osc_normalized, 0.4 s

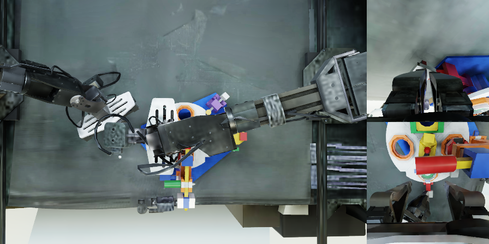R -132 8 132, 0 9 -100, -100 3 0, 59. L -123 102 43, -36 -38 -85, 53 -84 15, 0. Camera -122 0 852, 3 -6 -100, 0 -100 6

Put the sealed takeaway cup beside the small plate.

[0.000, 0.000, 0.000, 0.000, 0.000, 0.000, -0.91, 0.000, 0.019, -0.046, 0.002, -0.006, -0.006, 1.00]
